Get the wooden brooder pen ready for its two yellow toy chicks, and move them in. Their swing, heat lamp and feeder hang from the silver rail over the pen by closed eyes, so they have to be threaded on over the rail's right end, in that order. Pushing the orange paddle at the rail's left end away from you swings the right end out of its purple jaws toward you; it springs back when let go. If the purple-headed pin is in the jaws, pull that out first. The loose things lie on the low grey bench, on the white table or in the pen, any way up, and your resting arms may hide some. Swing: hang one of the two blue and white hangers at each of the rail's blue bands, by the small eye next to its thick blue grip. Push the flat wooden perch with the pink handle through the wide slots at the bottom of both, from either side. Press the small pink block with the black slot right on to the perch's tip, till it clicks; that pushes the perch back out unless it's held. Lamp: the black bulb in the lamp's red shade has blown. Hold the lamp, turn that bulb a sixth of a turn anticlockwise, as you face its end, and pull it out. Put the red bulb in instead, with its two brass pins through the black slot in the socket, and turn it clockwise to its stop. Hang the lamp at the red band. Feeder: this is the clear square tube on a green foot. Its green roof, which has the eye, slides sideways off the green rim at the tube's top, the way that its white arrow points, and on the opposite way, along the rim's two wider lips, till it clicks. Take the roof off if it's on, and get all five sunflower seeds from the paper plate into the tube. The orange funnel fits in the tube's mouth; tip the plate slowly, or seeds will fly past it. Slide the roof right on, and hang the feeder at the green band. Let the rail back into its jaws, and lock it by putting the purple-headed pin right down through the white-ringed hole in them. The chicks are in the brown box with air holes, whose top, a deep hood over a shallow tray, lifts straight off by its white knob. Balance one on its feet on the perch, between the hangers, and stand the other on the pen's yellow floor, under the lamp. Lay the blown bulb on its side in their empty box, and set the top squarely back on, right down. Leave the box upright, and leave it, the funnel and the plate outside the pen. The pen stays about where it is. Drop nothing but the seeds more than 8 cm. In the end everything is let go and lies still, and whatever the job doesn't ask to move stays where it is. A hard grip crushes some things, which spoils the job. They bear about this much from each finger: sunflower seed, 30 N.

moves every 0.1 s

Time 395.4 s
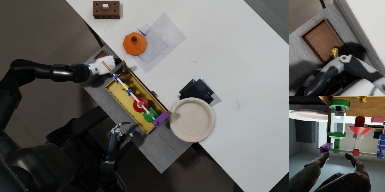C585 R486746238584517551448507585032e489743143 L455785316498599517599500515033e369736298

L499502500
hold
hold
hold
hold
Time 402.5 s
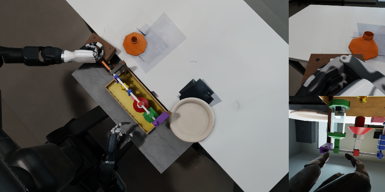C585 R486746238584517551448507585033e489743143 L448754331551549571580502440025e347715308

L506522469498513499490e500522489
L507523471497512499490
L504525480498508500490
L503524488499504499490
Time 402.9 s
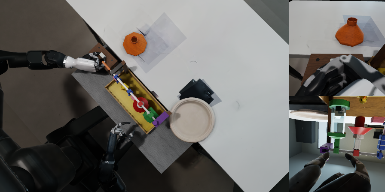C585 R486746238584517551448507585033e489743143 L450763322561550562571500430025e348721304

L502522494e504522487
L500520496e502521487
L499513498
L499507499
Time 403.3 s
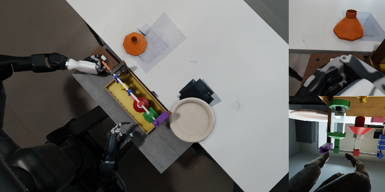C585 R486746238584517551448507585033e489743143 L450769321562550561571499429025e349727301

hold
hold
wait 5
L500503500
L500507501
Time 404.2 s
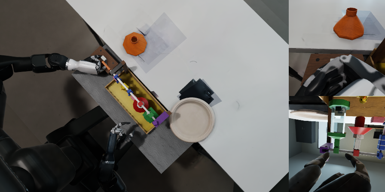C585 R486746238584517551448507585033e489743143 L450770321562550561570500429025e349728301

L501508500
L501507500500500500490
L500507499e500512491
L500507499e500513489
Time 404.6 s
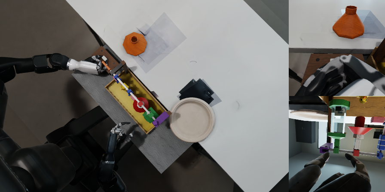C585 R486746238584517551448507585033e489743143 L451772322563549561570500428025e350730299

L499506499
L498505499
L498505499
L498506498
